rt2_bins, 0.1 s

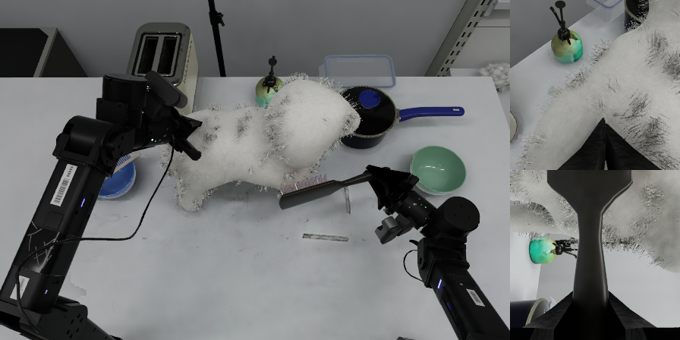R 367 -235 184, 73 68 -1, 2 -1 100, 23. L 422 121 282, 52 -53 -67, -72 -70 -1, 0. Camera 19 -19 895, 45 3 -89, 1 -100 -3

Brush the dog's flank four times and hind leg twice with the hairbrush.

0 124 135 127 128 129 123 255 128 128 128 128 128 128 255
